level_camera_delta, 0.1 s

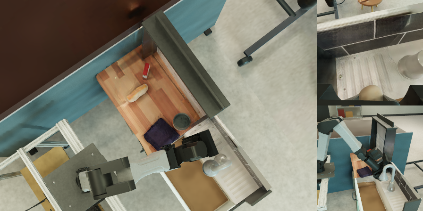R 152 1320 -4, 62 74 25, 37 1 -93, 38. Camera 1339, 0 99 11, 100 0 0

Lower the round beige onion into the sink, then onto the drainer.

R530490511504503488489
